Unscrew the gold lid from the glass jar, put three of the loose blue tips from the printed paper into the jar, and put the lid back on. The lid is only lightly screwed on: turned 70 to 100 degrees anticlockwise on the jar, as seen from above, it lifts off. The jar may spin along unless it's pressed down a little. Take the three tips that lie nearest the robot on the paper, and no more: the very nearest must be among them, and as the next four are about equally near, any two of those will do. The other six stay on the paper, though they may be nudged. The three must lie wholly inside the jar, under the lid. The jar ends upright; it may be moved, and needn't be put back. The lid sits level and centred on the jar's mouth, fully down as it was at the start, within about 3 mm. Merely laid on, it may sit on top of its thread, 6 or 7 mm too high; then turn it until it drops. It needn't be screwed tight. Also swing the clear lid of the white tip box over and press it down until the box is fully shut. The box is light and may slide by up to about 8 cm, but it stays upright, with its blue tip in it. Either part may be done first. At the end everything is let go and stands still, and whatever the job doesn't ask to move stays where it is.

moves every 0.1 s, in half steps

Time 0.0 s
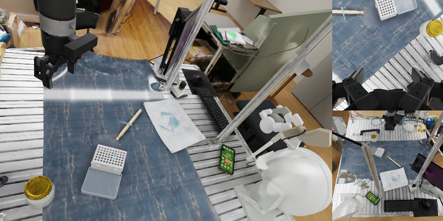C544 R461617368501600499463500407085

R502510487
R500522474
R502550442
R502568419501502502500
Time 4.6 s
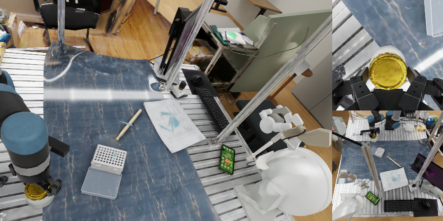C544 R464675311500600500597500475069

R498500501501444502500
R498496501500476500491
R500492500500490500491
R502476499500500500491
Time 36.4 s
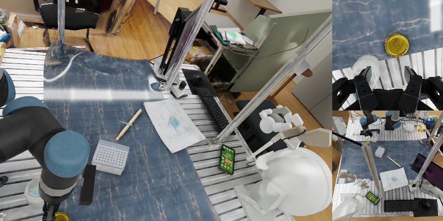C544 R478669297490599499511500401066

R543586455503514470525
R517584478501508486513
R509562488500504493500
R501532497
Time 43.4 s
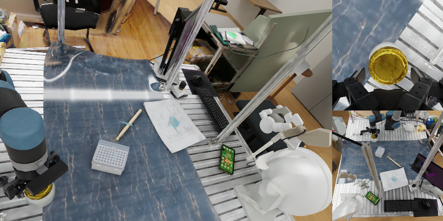C544 R461675313500600500443500418083

R500466500
R502432499
R502412499
R502414496
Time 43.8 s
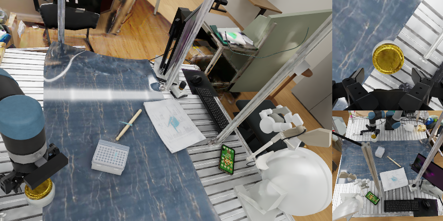C544 R461664314500600500443500418085

R502436496
R502468496
R503484498
R503494498
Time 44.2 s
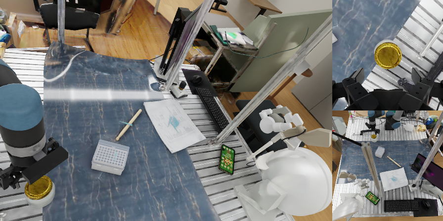C544 R461658313500600500443500418085

R502494496
R502496496
R501496497
R502496499
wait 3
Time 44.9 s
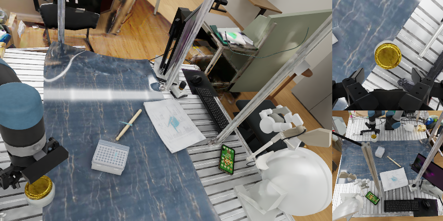C544 R461658313500600500443500418085

hold
hold
hold
hold
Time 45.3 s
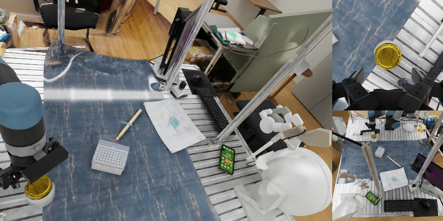C544 R461658313500600500443500418085

hold
hold
hold
hold
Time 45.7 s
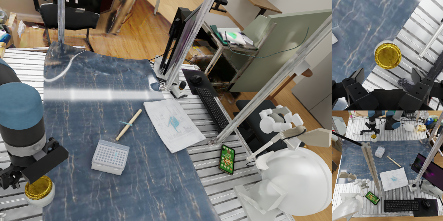C544 R461658313500600500443500418085

hold
hold
hold
hold
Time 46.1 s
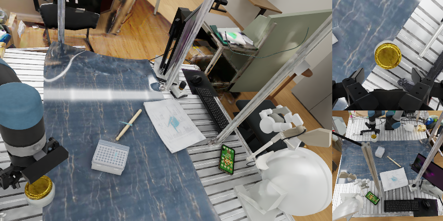C544 R461658313500600500443500418085

done
